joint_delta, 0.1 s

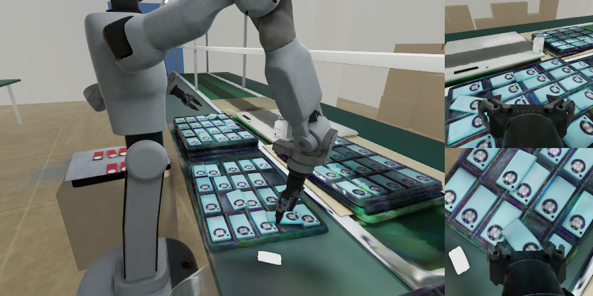R joints -135 -54 37 86 26 21 -27, 397 -376 20, -9 14 -99, 84 54 0, 80. L joints 110 -67 -91 -113 -14 28 68, 308 470 181, 76 -30 -57, -38 -93 -2, 102. Camera 32 -954 523, 25 89 -38, 96 -28 0

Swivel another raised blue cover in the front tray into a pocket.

R508518499512566454487499
